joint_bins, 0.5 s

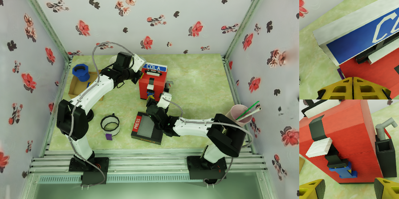R joints 57 88 40 19 51 47, 312 -53 160, 95 6 -32, -7 -92 -39, 55. L joints -28 103 90 -28 10 11, 435 34 222, 55 -50 -67, -68 -73 -2, 0. Camera -158 -15 985, 49 0 -87, -1 -100 -1

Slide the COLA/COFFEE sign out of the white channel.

84 83 115 124 44 149 147 128 128 126 129 128 129 0
